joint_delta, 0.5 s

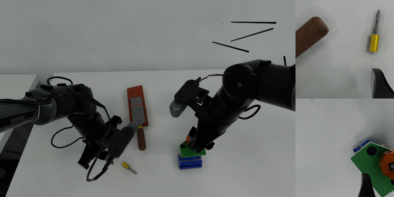R joints 32 100 -71 11 52 -29, 306 -72 123, 10 27 -96, 82 -57 -8, 41. L joints -19 106 -65 -16 51 112, 309 142 52, -5 -19 -98, -86 51 -5, 22. Camera 25 29 580, 67 2 -74, -2 -100 -5

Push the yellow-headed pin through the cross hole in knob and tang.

R483478514546484592501 L474534454534543521501
